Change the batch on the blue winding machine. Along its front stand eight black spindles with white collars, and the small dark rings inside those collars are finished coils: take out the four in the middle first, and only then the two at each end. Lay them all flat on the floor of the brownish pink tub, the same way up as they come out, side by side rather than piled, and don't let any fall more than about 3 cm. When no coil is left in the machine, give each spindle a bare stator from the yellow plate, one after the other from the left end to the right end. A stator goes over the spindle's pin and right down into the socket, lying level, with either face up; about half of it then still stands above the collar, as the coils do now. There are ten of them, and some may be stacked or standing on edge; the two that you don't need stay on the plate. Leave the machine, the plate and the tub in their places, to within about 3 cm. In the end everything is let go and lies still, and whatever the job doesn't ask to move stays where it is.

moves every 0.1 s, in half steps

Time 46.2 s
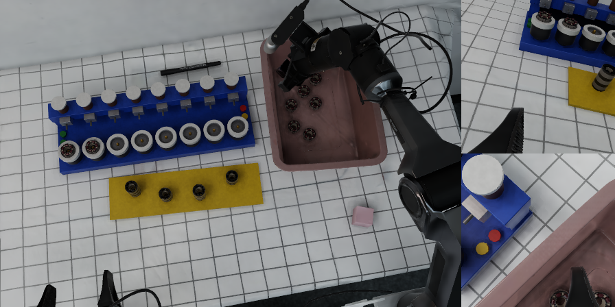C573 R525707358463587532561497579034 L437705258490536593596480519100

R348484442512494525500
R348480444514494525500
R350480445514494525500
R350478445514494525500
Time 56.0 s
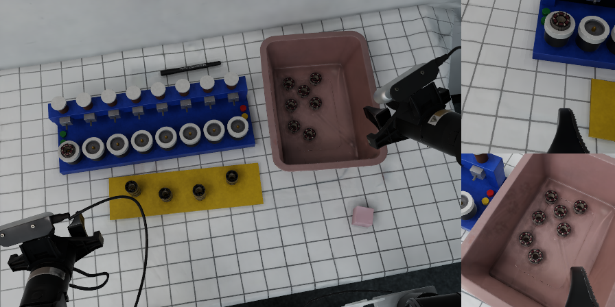C573 R563678322467573560586497550034 L429700285487569572597494523043

R599488389522558504504 L460518647481502504495
R597498388525558507500 L457530651481502503500
R591510399527556509500 L457538640485502503500
R583518408528552512500 L459544627487502504500
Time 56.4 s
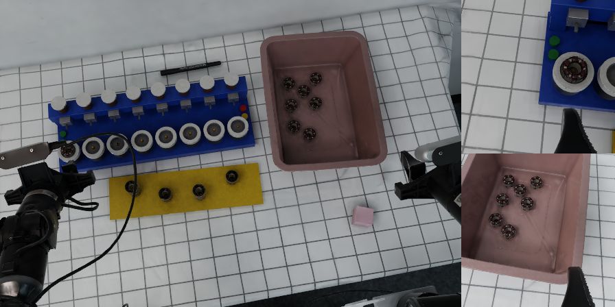C573 R575679305483566573597497525037 L423705307487576563597498523040

R563516437523540508500 L473542587491500502500
R546510460519528506500 L484538552
R527498485514516503500 L492522523
R517490497510508500500 L495506513
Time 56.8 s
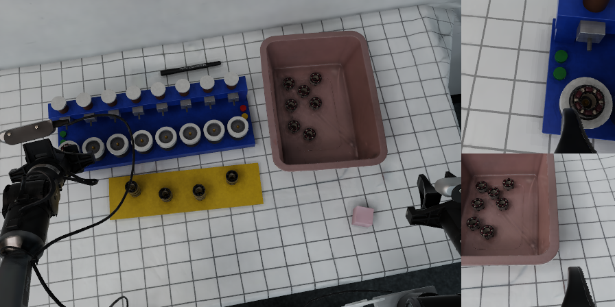C573 R583683295494558581600500508037 L420713317486580559597500522040

R509486504509504498500 L496494509
R507486505509504498500 L496492509
R505486505508502500500 L497492507
R506488503506502499500 L497492507
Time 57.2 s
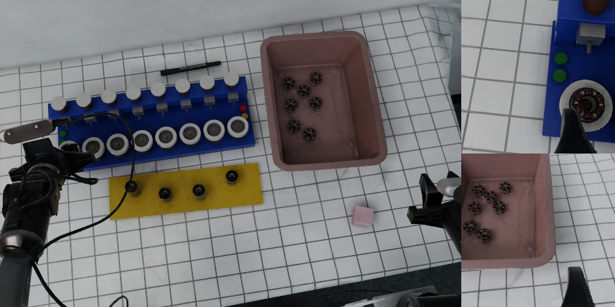C573 R584683295495557582600500506037 L420713318486579559597500522040

R506490503 L497494506
R502494502 L497496504
R500494502
R500496502
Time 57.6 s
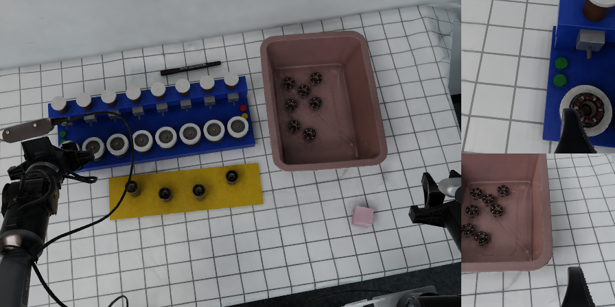C573 R584682295496556583600499506037 L420712318486579560597500523040

hold
hold
hold
hold
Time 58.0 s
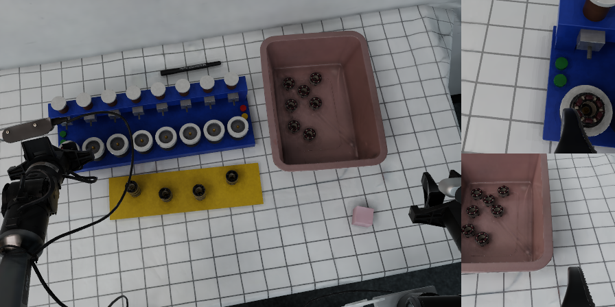C573 R584682295496556583600499506037 L420713318486579560597500523040

L499512506
L495522513
L492540519
L492550523
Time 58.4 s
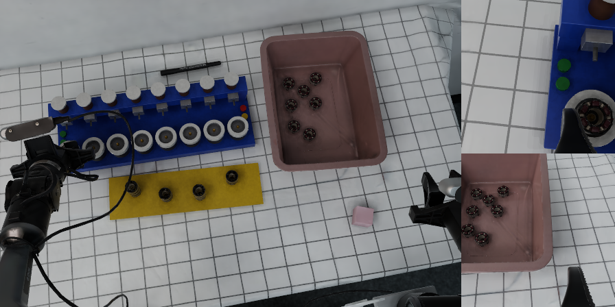C573 R584682295496556583600499506037 L419717321486579560597500523040

L495544515
L498534508
L500518502
L501510496
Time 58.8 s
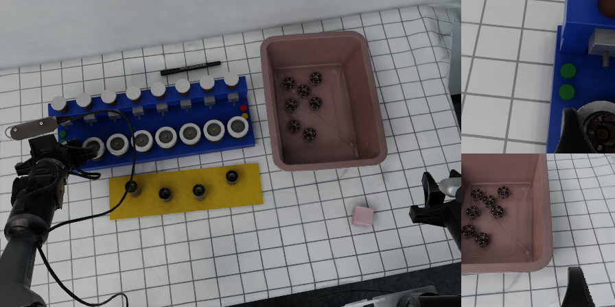C573 R584682295496556583600499506037 L418721323486578561597500523040

L502508492
L502508492
L502508492
L502508492
L502508492
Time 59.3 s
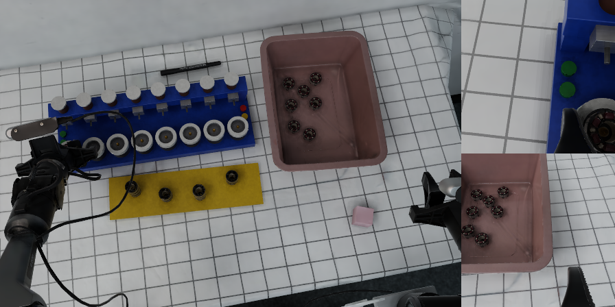C573 R584682295496556583600499506037 L418722323486578561597500523040

L501504496
hold
hold
hold
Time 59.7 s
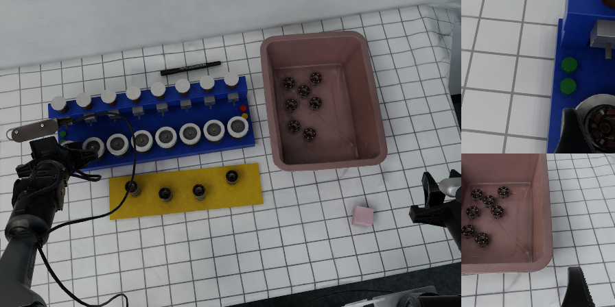C573 R584682295496556583600499506037 L418723322486579560597500523040

L500500500502500500474
L500500500502500500474
L500500500502500498487
L498500498500500500490
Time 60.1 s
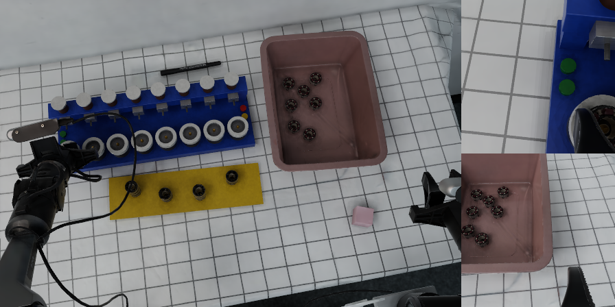C573 R584682295496556583600499506037 L419723322486578561598500522024

L498500498500500500490
L498500498500500500490
L500480498
L498462498
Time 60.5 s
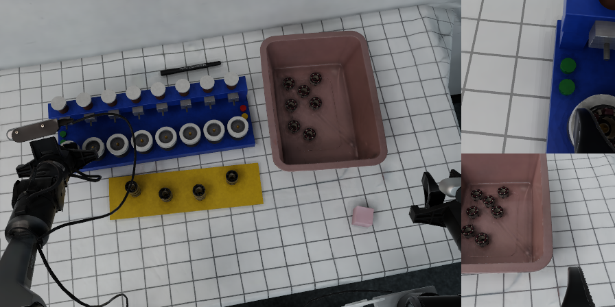C573 R584682295496556583600499506037 L419722322486578561598500522024

L506422499
L514388503
L567402511502512498490
L619432517502526498490
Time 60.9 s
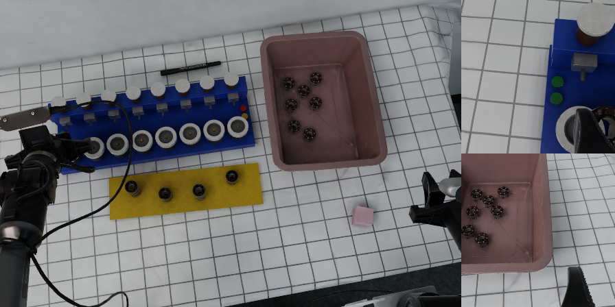C573 R584682295496556583600499506037 L422708323487578562598501520024

L659466518502534498490
L672482519500534498490
L671482521502534498490
L669484522504534499490
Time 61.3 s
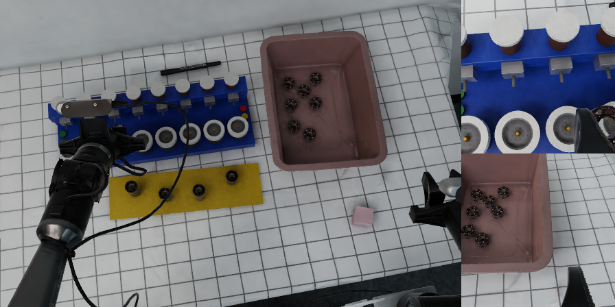C573 R584682295496556583600499506037 L450705326501577564600499500024

L667490522504534501490
L669492520502534500490
L670492518502534500490
L670492518502534500490
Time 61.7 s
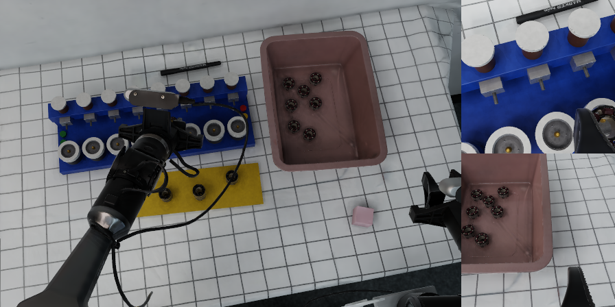C573 R584682295496556583600499506037 L478704329514576564598499480024

L670492516502534500490
L670492516502534500490
L670492514502536500490
L670492514504536501490
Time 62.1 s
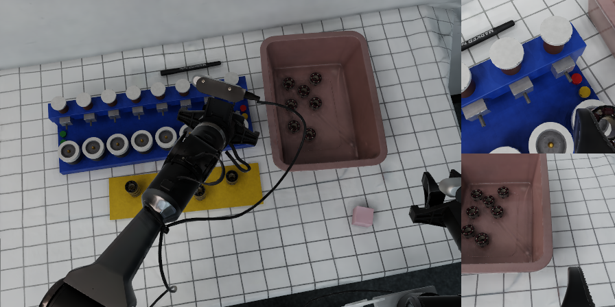C573 R584682295496555583600499506037 L505704333525575561593500462024

L671496510502538500490
L669498510502538500490
L663508509502540500490
L657518508502542500490
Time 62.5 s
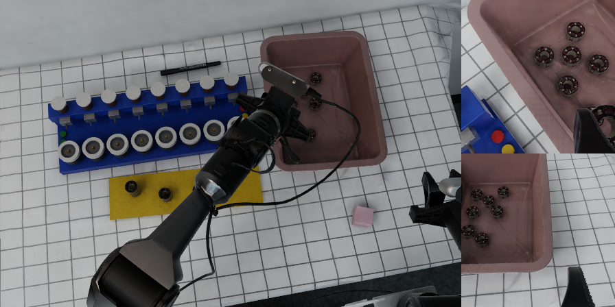C573 R584682295496555583600499506037 L531706337538573556583501444024

L637548510500528500490
L618572510498516500490
L584596510496506499490
L553610508
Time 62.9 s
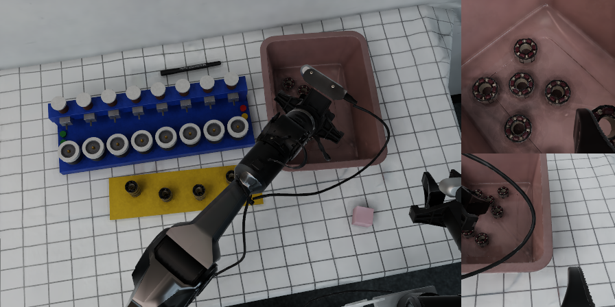C573 R584682295496555583600499506037 L548720340543574552577500436024

L531594508
L524568511
L523536506505502497490
L520516504507502495490
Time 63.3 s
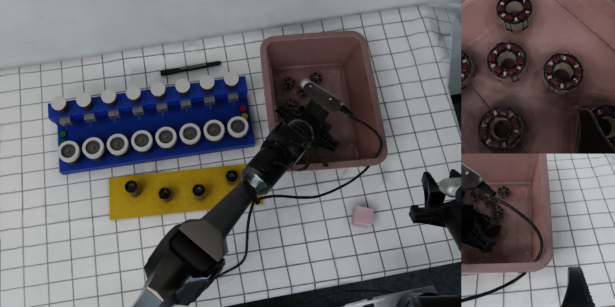C573 R584682295496555583600499506037 L549735341542576550577500436024

L516498501507502495490
L515494499
L511494496
L509494494
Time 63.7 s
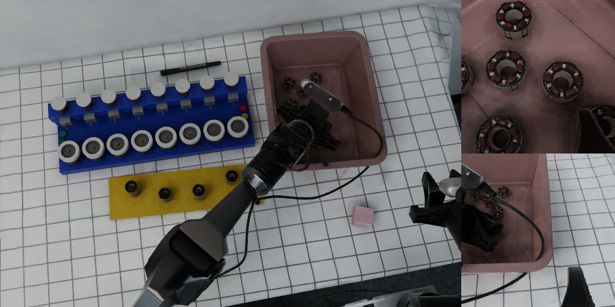C573 R584682295496555583600499506037 L550735342543574552577500436024

L509494494
L511494494
L509496494
L509496494
L507496497
L504496499
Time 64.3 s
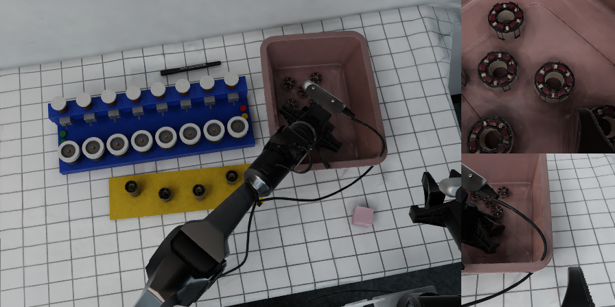C573 R584682295496555583600499506037 L551735341543574551577500436024

L502496500
hold
hold
hold
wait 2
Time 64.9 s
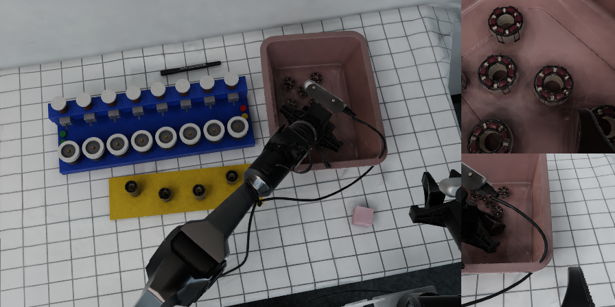C573 R584682295496555583600499506037 L551735341544574552577500436024

hold
hold
L498502500498500500514
L498502500498500500510
L498482500500500500505
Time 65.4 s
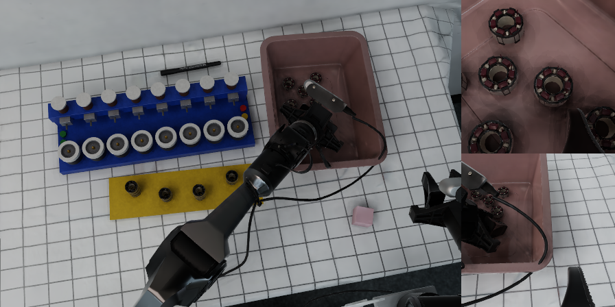C573 R584682295496555583600499506037 L551734341544574552577500436034

L498466500
L491426492
L487388485
L459368470
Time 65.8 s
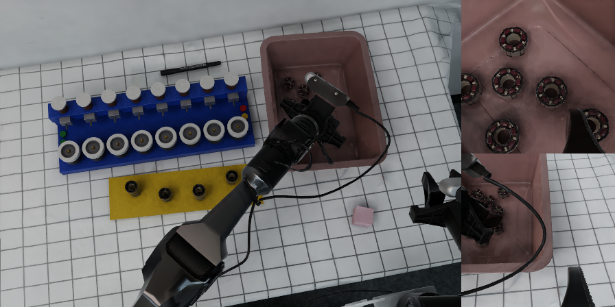C573 R584682295496555583600499506037 L550726341543574552577500436034

L433368459
L395412451493488503500
L372448455489474504500
L351482459485466503500
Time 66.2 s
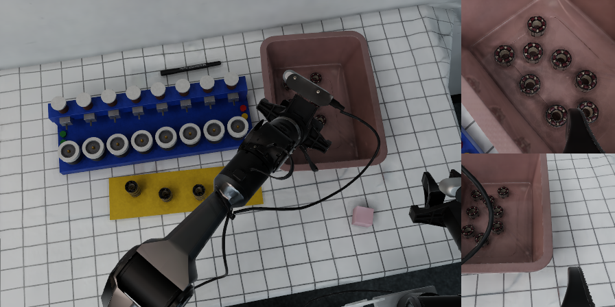C573 R584682295496555583600499506037 L535707330538577551581499441034

L343500460485466503500
L340504461487468504500
L341504459489470504500
L343504458489470504500
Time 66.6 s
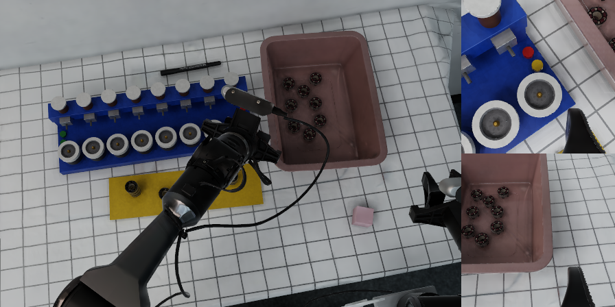C573 R584682295496555583600499506037 L509707323526583550590498457034

L344504456489470504500
L344504456489470504500
L342506453489470504500
L342508451489470504500
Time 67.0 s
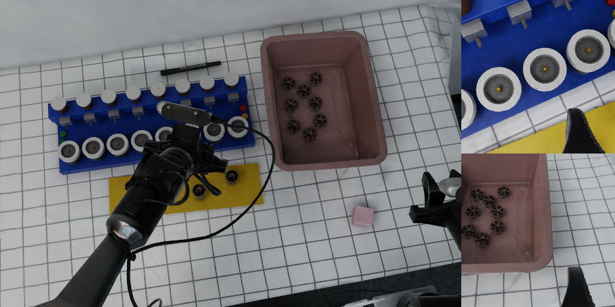C573 R584682295496555583600499506037 L483706316515586549596498473034

L343512448487472506500
L352526445483470505500
L362540445481468504500
L396572456485478501500
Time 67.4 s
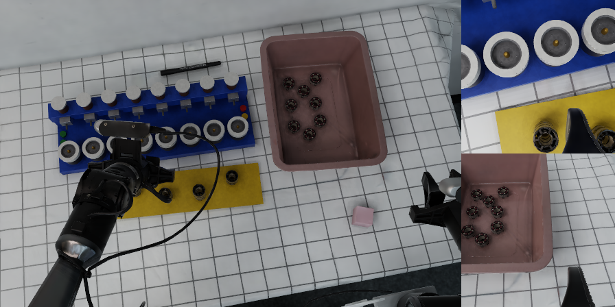C573 R584682295496555583600499506037 L458710308504590544599500490034

L425598465492490500500
L459588482
L481570494
L492540500
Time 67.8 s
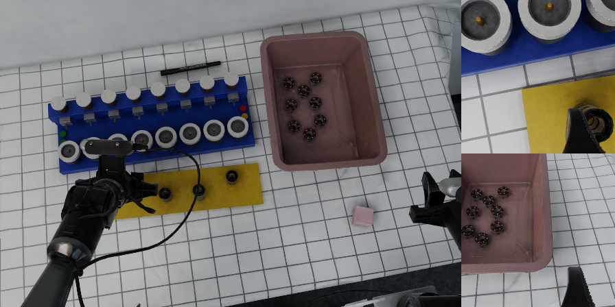C573 R584682295496555583600499506037 L451722305503591542600500492034

L496522499
L496514497
L495512495
L495512495
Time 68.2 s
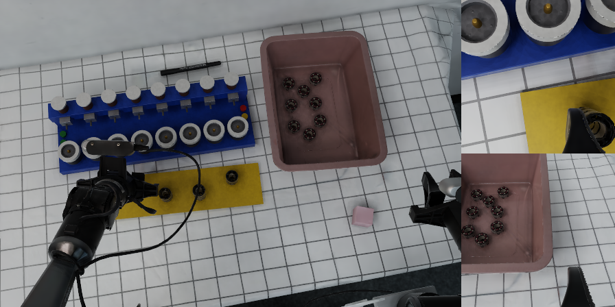C573 R584682295496555583600499506037 L452722305503590543600500492034

L495512495
L497510495
L498506498
hold
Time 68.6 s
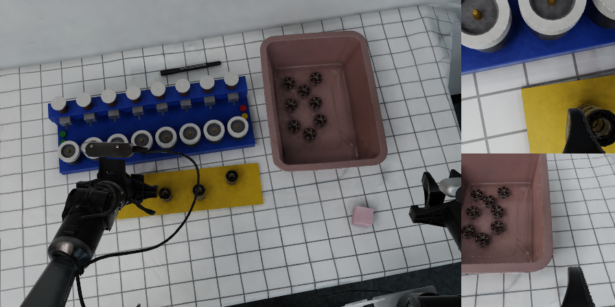C573 R584682295496555583600499506037 L451724304504591542600500492034

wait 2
L502508498498500500500
L505516497494498501500
L505522495494498501500
L501522494494500501500
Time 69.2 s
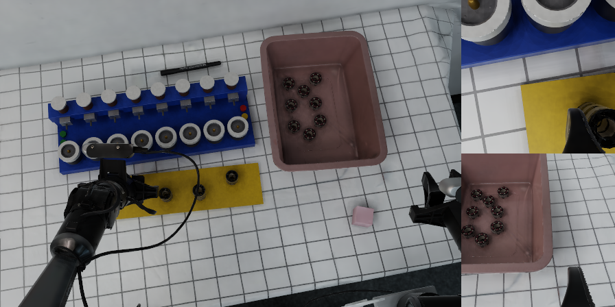C573 R584682295496555583600499506037 L451726304503592540600499494034

L503516496
L503510496496502501500
L502504498
hold
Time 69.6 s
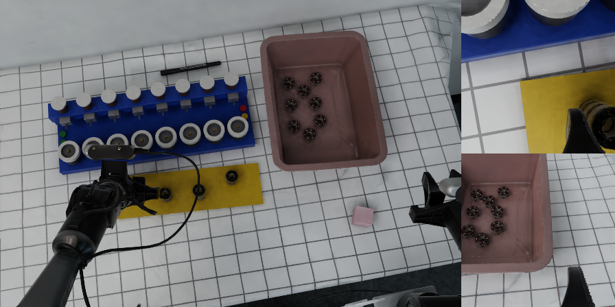C573 R584682295496555583600499506037 L451728304503592538600499494034

hold
hold
L502498500500502502479
L502500500500502502480
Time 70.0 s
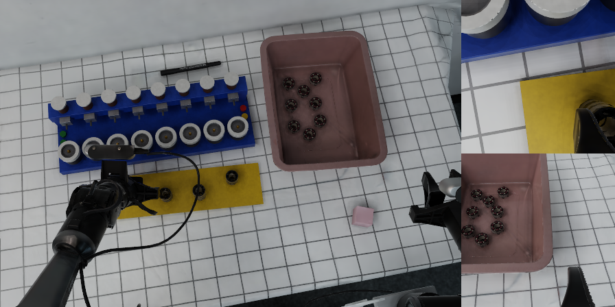C573 R584682295496555583600499506037 L451728304503592538600499494024

L502500500500502502490
L502498498500502500490
L502500498500500500490
L500484500
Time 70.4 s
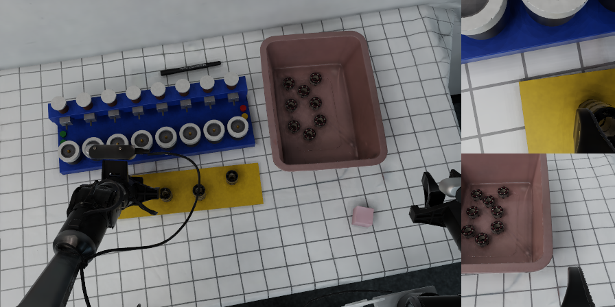C573 R584682295496555583600499506037 L451728304503592538600499493024

L500468500
L489432506
L477400514
L436416535502486498490
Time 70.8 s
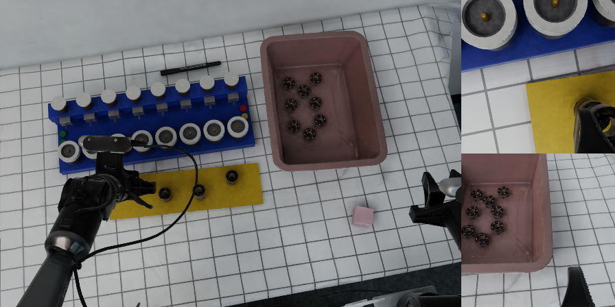C573 R584682295496555583600499506037 L449718305502593537600500493024

L401446550500470498490
L379476560500462498490
L370492563500462498490
L381504557500464498490
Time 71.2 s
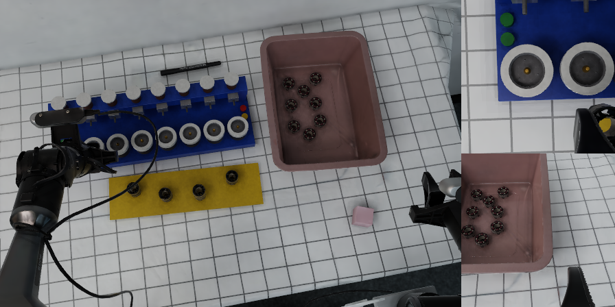C573 R584682295496555583600499506037 L430714316495593537599501511024

L395508551500468498490
L430518534501478496490
L460526517500488498490
L480520506502494498490
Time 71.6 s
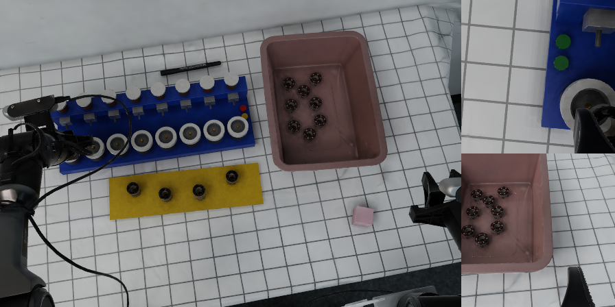C573 R584682295496555583600499506037 L420717321492593535598500521024

L491506506
L493500505
L493498503
L493500503
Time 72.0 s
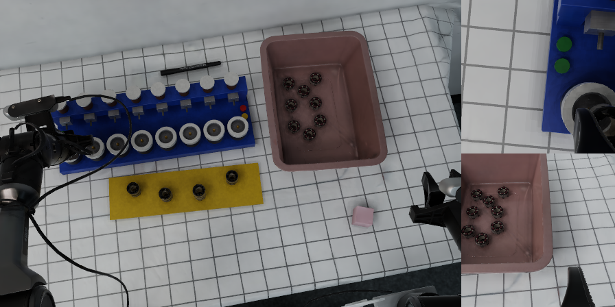C573 R584682295496555583600499506037 L420718321492593535598500522024

L493498503
L496498501
hold
hold
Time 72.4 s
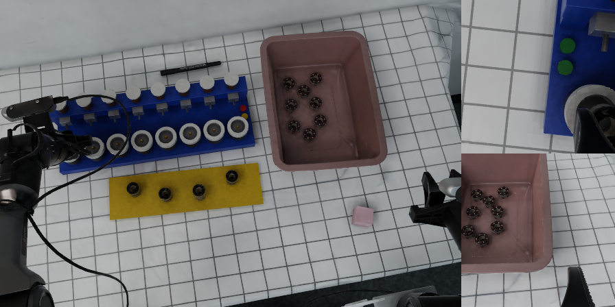C573 R584682295496555583600499506037 L419719321492593536597500523024

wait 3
L500506500498500500490
L500514500494500499490
L498520498494500499490
L498524498492500498490
L500522500494500499490
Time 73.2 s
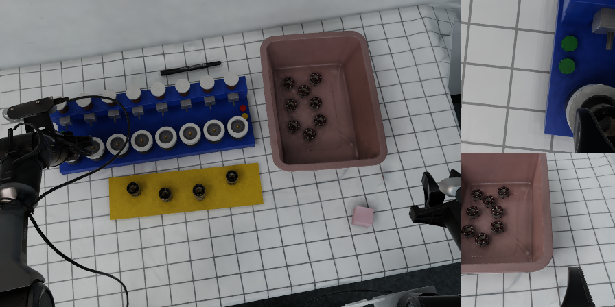C573 R584682295496555583600499506037 L419721321492593535597499523024

L500520500494500499490
L500514502
L499510504
L500510502
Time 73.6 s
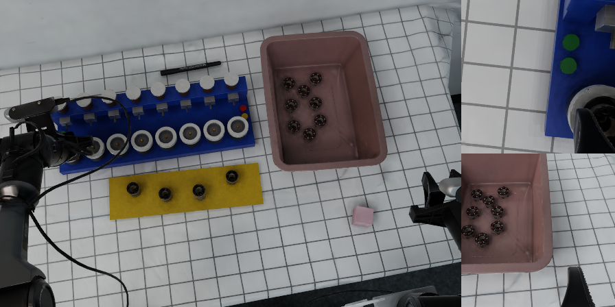C573 R584682295496555583600499506037 L419722321493594534597499523024

L500508502
L500508500
L500508500
L500508500
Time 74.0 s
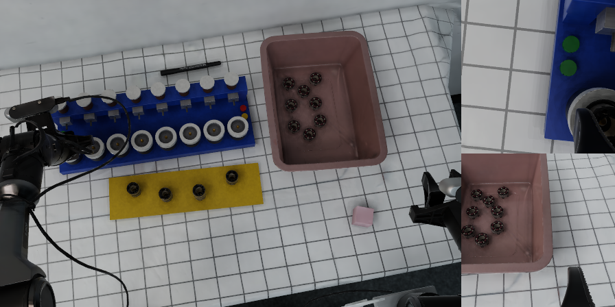C573 R584682295496555583600499506037 L419722322493594534597499523024

L500506498
L500502498
hold
hold
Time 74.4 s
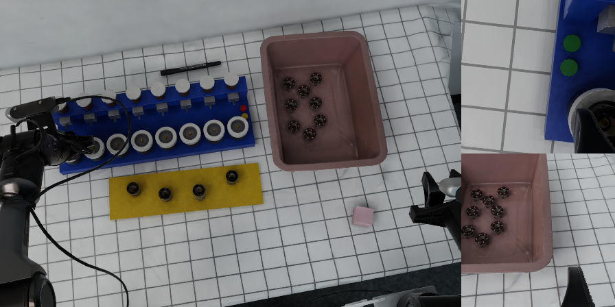C573 R584682295496555583600499506037 L419723322493594533597499523024

L500500498498502500514
L500500498498502500510
L502486492500500500505
L502472490
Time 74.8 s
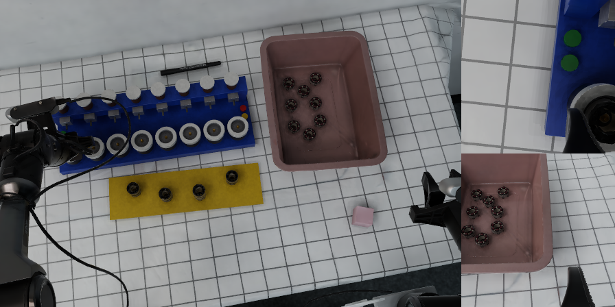C573 R584682295496555583600499506037 L419723321493595532597499523034

L505456485
L506446481
L536452470502502500500
L566460464504504501500
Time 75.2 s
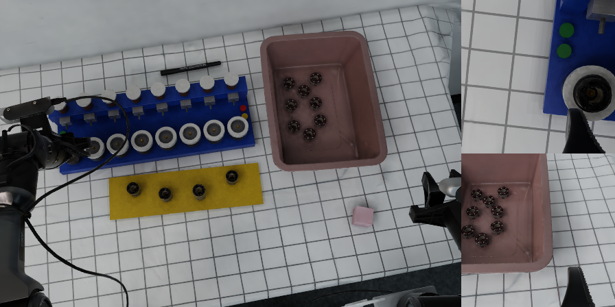C573 R584682295496555583600499506037 L420716318493594532597499523034

L609476462504506499500
L637492463504510499500
L651500466506510499500
L654500470510510500500
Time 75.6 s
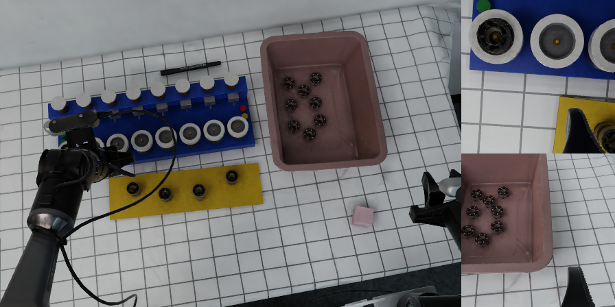C573 R584682295496555583600499506037 L444713310496594533598498518034

L654498474512508500500
L656496475512508500500
L656496475510508500500
L654498472511510498500
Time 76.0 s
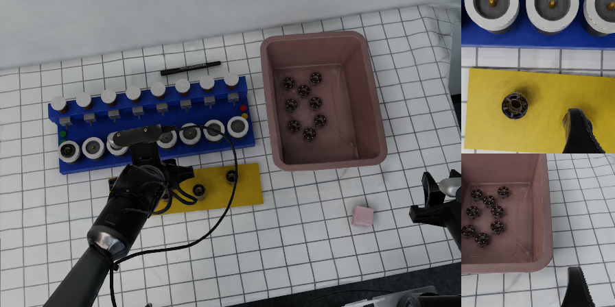C573 R584682295496555583600499506037 L470713305498593538599497513034

L625528477509508498500
L597556482506506499500
L556560494506502501500
L529556497
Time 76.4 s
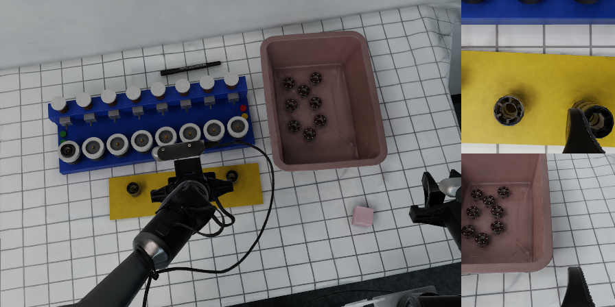C573 R584682295496555583600499506037 L484721302498592540599497511034

L512532500
L508516502
L508506502
L508504500
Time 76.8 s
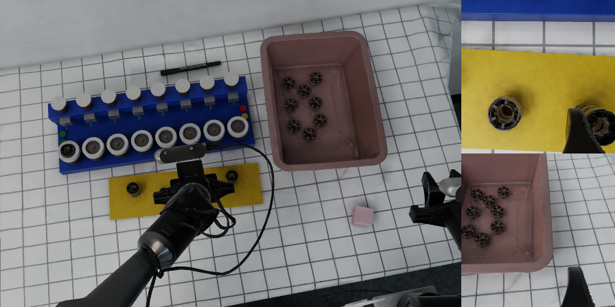C573 R584682295496555583600499506037 L485723303498591540599497512034

L508504500
L508504500
L506504499
L504502499
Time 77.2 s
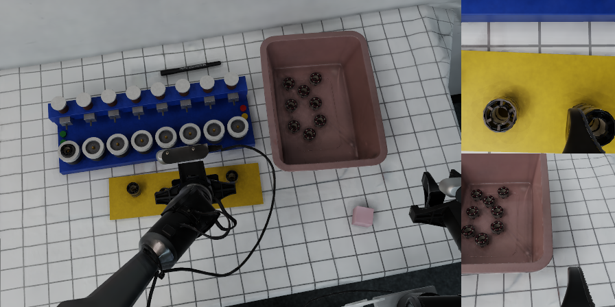C573 R584682295496555583600499506037 L486723303498591541599497511034

hold
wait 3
L500508498498500500500
L501516496496500501500
L499522496493500503500
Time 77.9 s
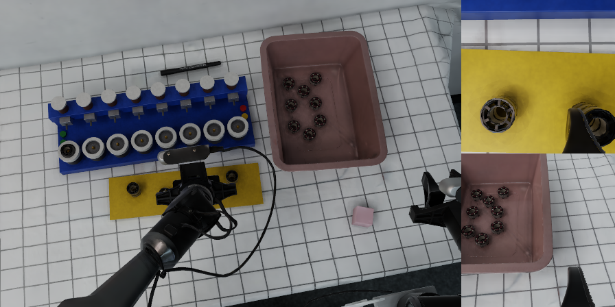C573 R584682295496555583600499506037 L486724302498591541599497510034

L499524494493500503500
L499518496
L499512496
L500506498
